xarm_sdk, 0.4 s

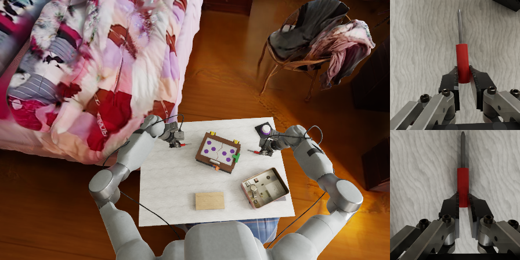R 540 -345 41, 10 29 -95, 94 -34 0, 13. L 602 109 79, 4 -31 -95, -100 -8 -2, 13. Camera 49 49 1391, 44 -2 -90, -6 -100 -1
right.set_servo_cartesian([540.1, -344.8, 41.1, -179.8, -18.1, 69.8])
right.set_gripper_position(106)
left.set_servo_cartesian([601.9, 109.2, 78.6, -179.0, -18.5, -85.6])
left.set_gripper_position(106)

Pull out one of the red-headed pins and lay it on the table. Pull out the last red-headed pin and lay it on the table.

right.set_servo_cartesian([539.9, -344.8, 41.1, -179.7, -18.0, 69.7])
right.set_gripper_position(0)
left.set_servo_cartesian([599.1, 111.2, 55.0, -179.6, -18.0, -85.2])
left.set_gripper_position(0)
